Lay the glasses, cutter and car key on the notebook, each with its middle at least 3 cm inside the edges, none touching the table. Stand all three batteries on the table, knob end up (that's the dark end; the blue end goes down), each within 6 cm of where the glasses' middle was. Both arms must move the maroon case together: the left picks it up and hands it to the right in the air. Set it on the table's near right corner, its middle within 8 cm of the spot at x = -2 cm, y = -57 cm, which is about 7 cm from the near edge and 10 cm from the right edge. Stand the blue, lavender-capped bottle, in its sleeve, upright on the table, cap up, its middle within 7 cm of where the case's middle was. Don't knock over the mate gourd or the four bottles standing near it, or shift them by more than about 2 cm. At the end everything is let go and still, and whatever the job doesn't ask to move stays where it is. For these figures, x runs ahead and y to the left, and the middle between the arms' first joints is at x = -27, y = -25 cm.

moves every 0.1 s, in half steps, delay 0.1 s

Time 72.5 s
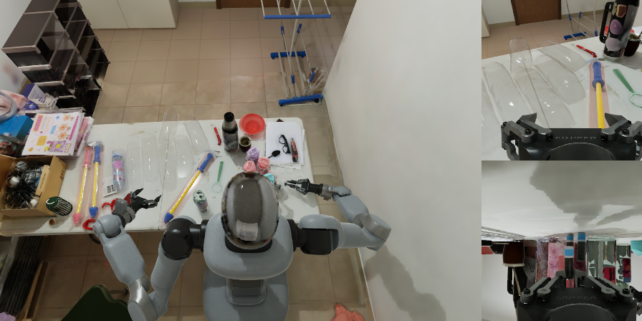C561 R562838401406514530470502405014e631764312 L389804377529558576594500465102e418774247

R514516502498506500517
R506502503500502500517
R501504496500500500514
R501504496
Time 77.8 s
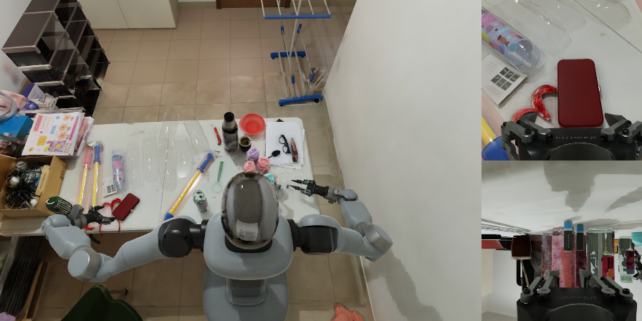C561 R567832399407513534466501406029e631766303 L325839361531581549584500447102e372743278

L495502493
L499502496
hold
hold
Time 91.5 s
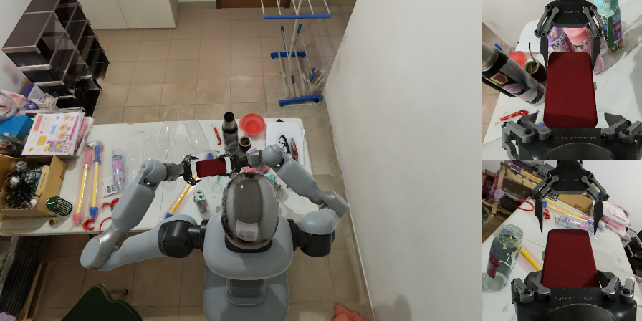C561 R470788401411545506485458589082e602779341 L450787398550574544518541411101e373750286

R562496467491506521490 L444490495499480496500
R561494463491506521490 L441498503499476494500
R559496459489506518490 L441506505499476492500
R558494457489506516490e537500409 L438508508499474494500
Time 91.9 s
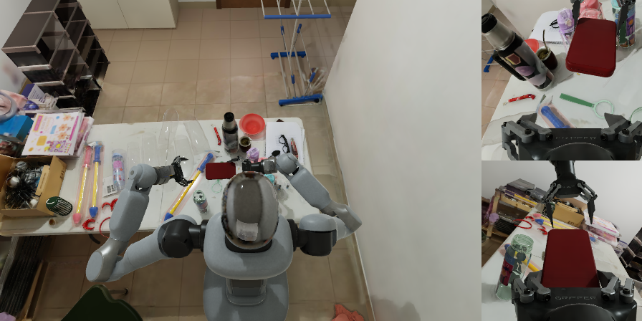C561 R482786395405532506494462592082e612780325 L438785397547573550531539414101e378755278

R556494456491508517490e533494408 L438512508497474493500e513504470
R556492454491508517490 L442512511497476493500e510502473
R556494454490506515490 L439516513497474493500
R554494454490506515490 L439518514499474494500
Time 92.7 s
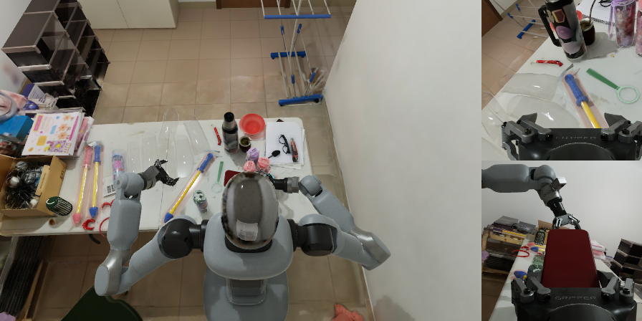C561 R503782378402512513510474596082e627770295 L416791401535571561561532428101e385761269

R556502456491508509490e524446429 L441520517497476493500e504504499
R556504456491508507490 L443520517499478494500e505504497
R559512459491508505490 L443524515499478494500
R561516461491508505490 L443524515499478494500
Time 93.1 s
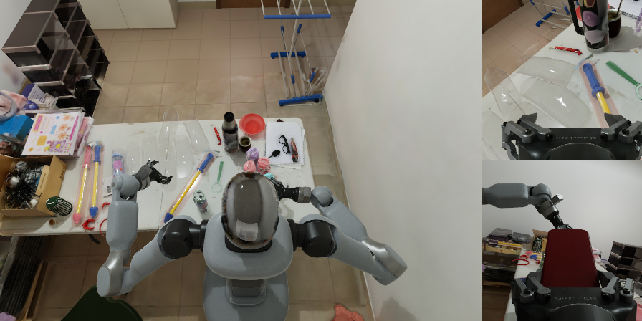C561 R516781369402504518517481597082e634757280 L403796405527571565575527440101e387762268

R560520465489508504490 L445522517499478494500
R562524469489510504490 L443522517499478494500
R563530472489510502490e489474444 L443524517499480494500e499504508
R563536476488508500490e477490440 L443524517497480493500e496502510
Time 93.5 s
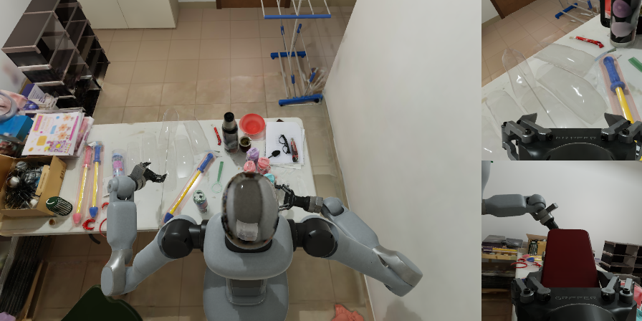C561 R529784362403502524524487596082e636745271 L392801408520570568584523451101e388766269

R561536484490510500490 L441524515497480495500
R561538487492512499490 L443522517499480496500
R561544487490510498490 L445522515499478494500
R560546489490510498490e468516458 L445522515499480494500
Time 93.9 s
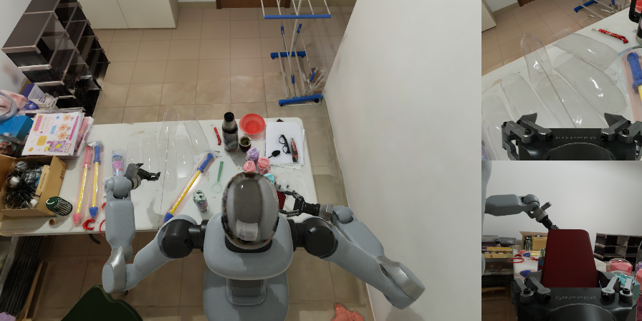C561 R541790359405503530530493595082e633743262 L381805411513571570591518464101e388766271

R558550495490510496490e460528457 L441526513498482498500
R556550503490512496490 L439526514499480496500e470464507
R554550505491512494490 L441524515497480495500e468462509
R552552504491512492490e477520480 L437526512496482497500
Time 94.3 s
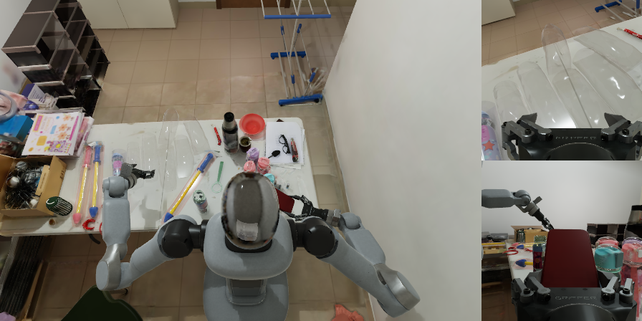C561 R552800358407508536536498593082e628746256 L370810414507571571596514477101e384762273

R550556504489510492490e473526479 L442526511497482495500
R551554510491512492490 L441524513499482496500e485488518
R549554512491512491490 L439522513498482498500
R547556510492512489490 L439524513499482496500
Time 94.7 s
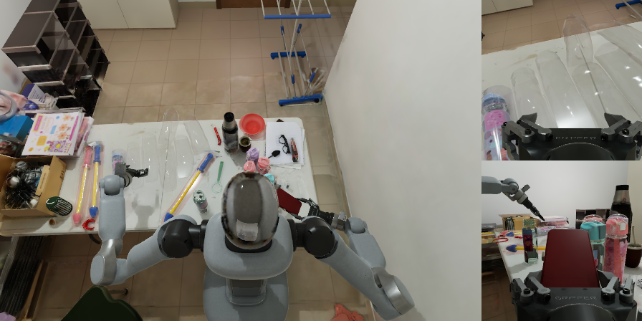C561 R562811360411515542543502590082e625749254 L359815417500572570599511489101e380759277

R547554510490510488490e485518494 L439520514499484496500
R547554508490510488490e483520493 L439520514499484496500e482482523
R549554512492512487490 L439520514498482498500e478476523
R547556510490512484490 L437520512498482498500
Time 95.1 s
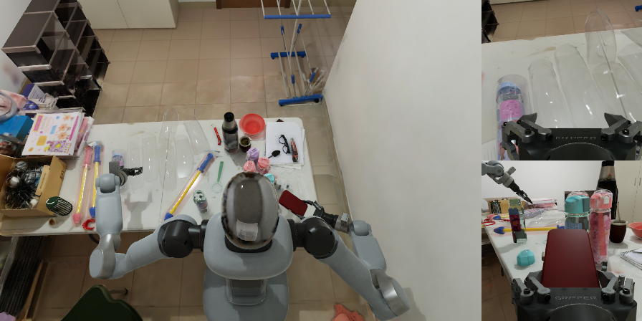C561 R572822361416526547550503587082e623752253 L348819420495572569600507501101e378758282

R545556509490512484490 L440522511501484496500
R543556507490512484490 L437520512500484498500e483480528
R541558507489510482490 L437518512498484498500e477470531
R539558506489510482490 L436518510498486498500
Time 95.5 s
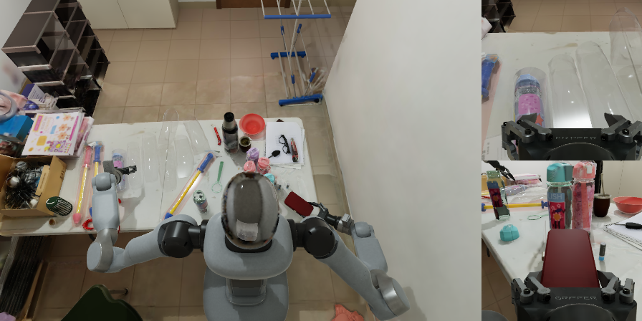C561 R581834363424540552557502582082e623752253 L336823422489573568599504512101e376755287

R533552507491510482490e492510499 L436520510498484498500
R526550504490508484490e490512496 L436520510498484498500
R515540505495506491490 L437514512500486498500e486476538
R508536503499504496490 L438516510501486496500e484472538
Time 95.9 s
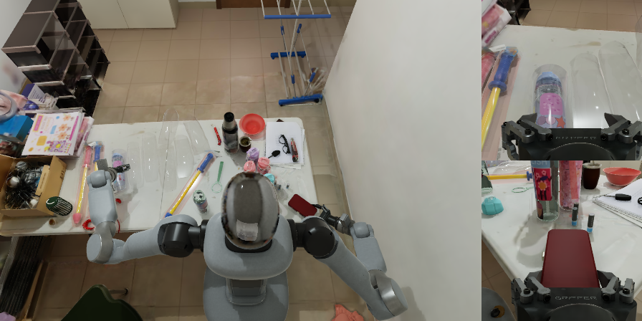C561 R588845364433552553562500578082e622754253 L325827425484574566598501522101e374754295

R502532498 L441516503498488500500
R500524500 L455514503498490498500
R500512500500500500520 L475504504
R498504500498500500520 L490502500e497492504
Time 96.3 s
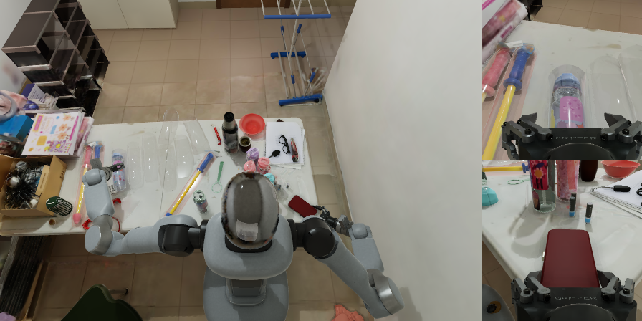C561 R589850365434553554563500577083e621757254 L315830426481574564596500529101e373751301

R498504498498500500518
R498502498500500500506 L494498499
L496498499
R500504498 L496498501
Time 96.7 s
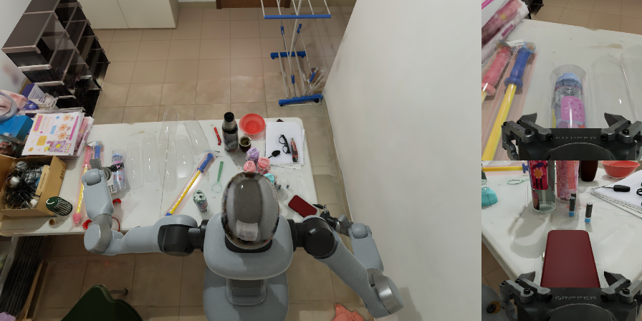C561 R589850365434553554563500577101e621757254 L315830426481575564596499529101e372751302

R500504498 L498496502
R498504498 L498496502
R501488494 L498496502
R503472492 L498496502
R506458491 L498496502
R506456489 Le490478498
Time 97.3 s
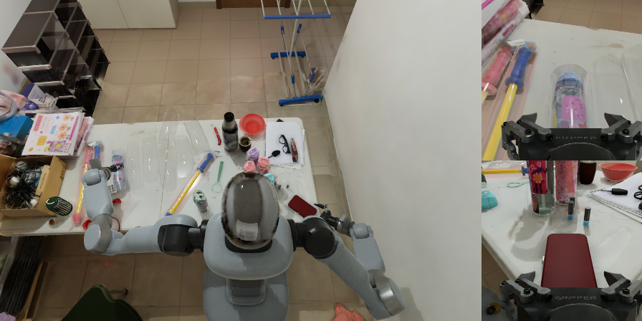C561 R590846365435552554564500577101e621754253 L315830426481575564596499529101e372750302

R506460489 Le488472500
R501480492 L498502498
R501484494 L502506498
R501482492
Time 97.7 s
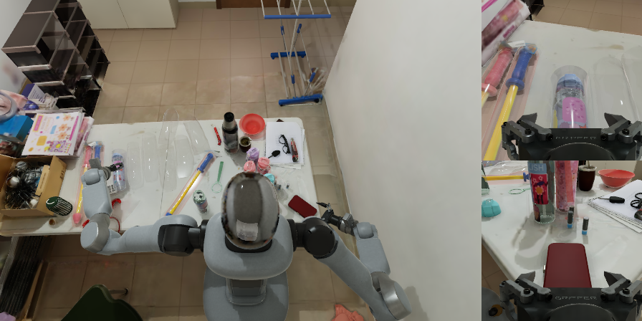C561 R591839364434552554564499577101e622750251 L315830426481574564596499529101e370747302

R501482492 Le492480501
R501486492 Le490476500
R501488494
R501492494
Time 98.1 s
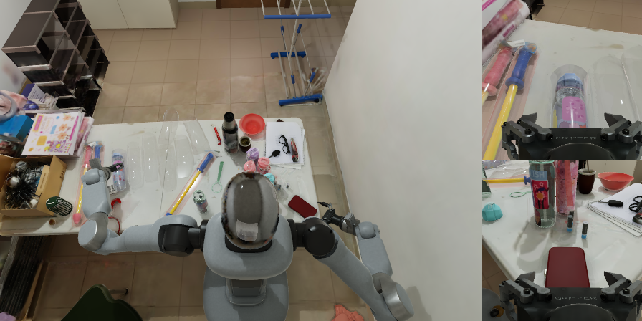C561 R591835363434552554564499577101e623747249 L315830426481575564596499529101e369744302

R499492494
R499492494
R499492494 Le491478503
R499496494 Le491476503
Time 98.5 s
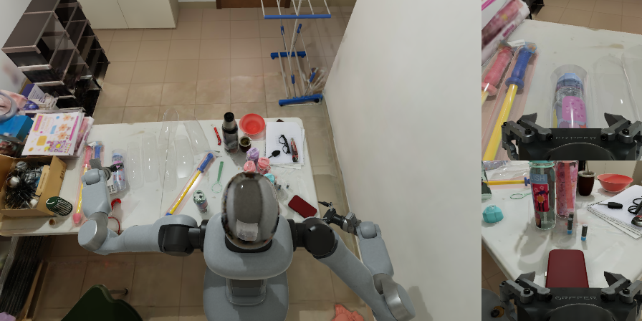C561 R592833363434552554564499577101e623746249 L315830426481575564596499529101e369744302

R499500496
R499502496
R499502496
R499502496
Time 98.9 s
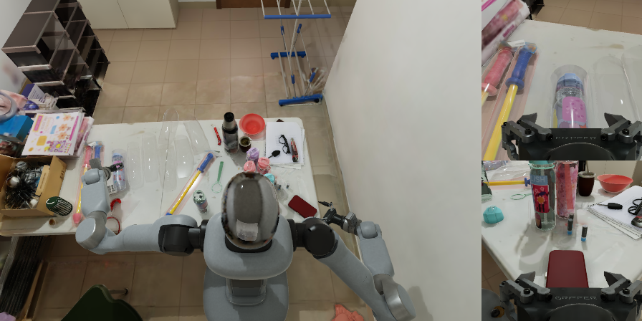C561 R592833363434553554563499577101e623746248 L315830426481575564596500529101e368741303

R499502496
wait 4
L499514504494500499500
L498526510490500498500
L497540516485500494500
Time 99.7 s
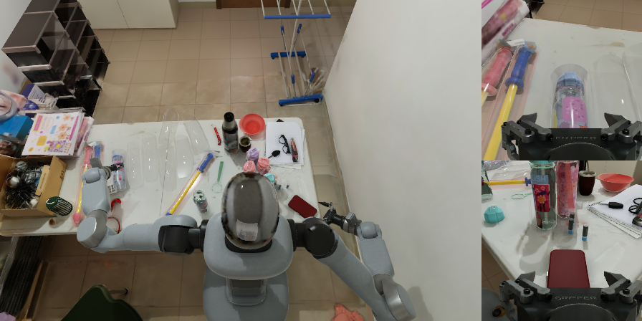C561 R591833362434553554563500577101e623746248 L315831427481576563596500529101e369742304

L495548515481498493500
L489546518483498493500
L489546518483498493500
L486540512486496496500
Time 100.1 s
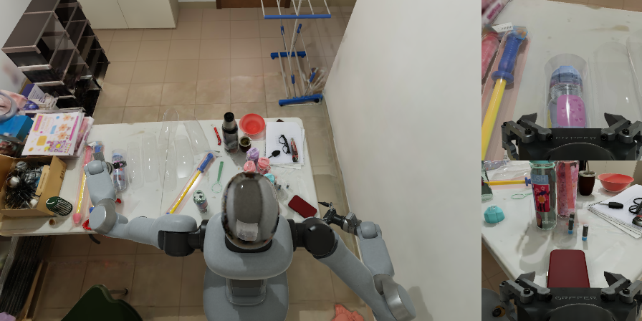C561 R591833362434553554563500577101e623746248 L315839431485583554596500527101e373748318

L486534510492496497500
L487528504
L492522501
L495514495500498500460
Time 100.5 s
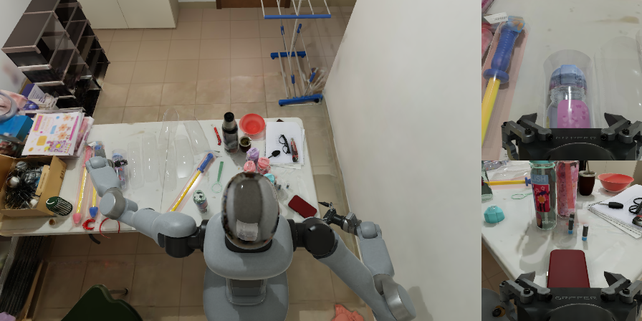C561 R591833362434553554563500577101e623746248 L313846435486586548596500529101e379750334

L498508498500500500460
L500504498500500500460e498494502
L502502498500500498460
L499502494498502502460
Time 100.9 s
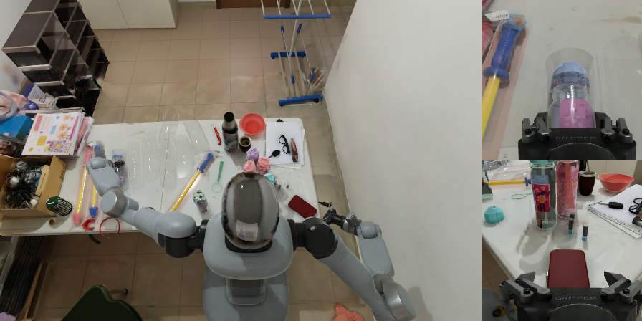C561 R591833362434553554563500577101e623746248 L313847435486586549596499530065e380750335

L499502496498500500460
L499502496498500500460
L501482492506500501490
L506462489514500504490
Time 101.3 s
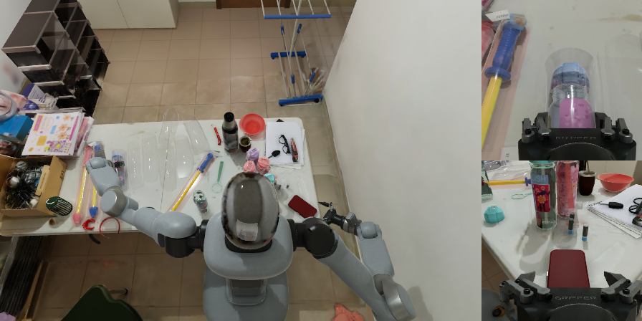C561 R591833362434553554563500577101e623746248 L313847434485586549596500529064e379749333

L506440487519502507490
L521430495523504508490
L518456499514504504490
L515486505504506501490
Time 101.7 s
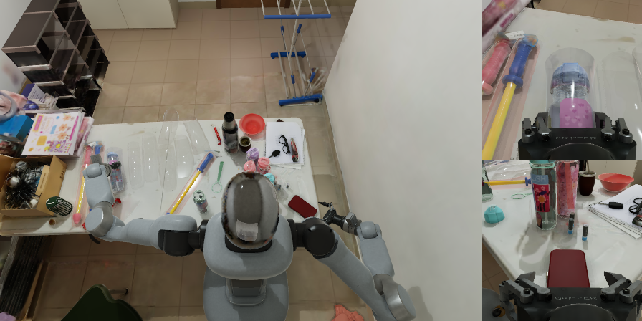C561 R591833362434553554563500577101e623746248 L312837431481579559595500531064e371746315

L509500506
hold
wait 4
L507488493509498497490
L512474488519498493490
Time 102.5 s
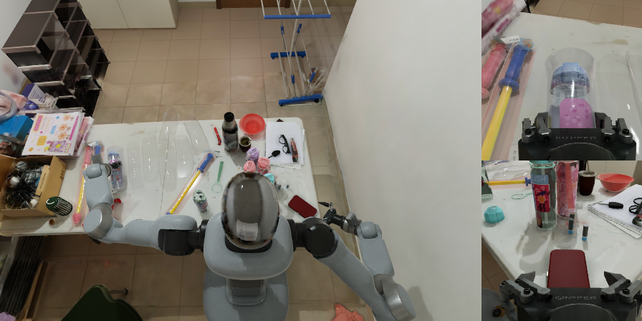C561 R591833362434553554563500577101e623746248 L314835432482577562596498529064e370744311

L515460482528498492490
L521452481532498491490
L529454472532498491490
L531454469534500491490
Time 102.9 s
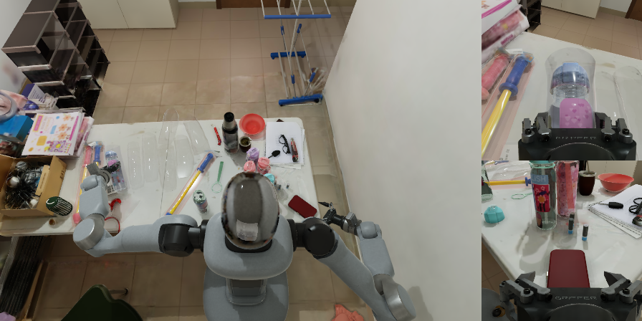C561 R591833362434553554563500577101e623746248 L316826428485563576594485531064e367738299

L536458463533500495490
L535462459535498498490
L540464456535500498490
L535468449535498498490
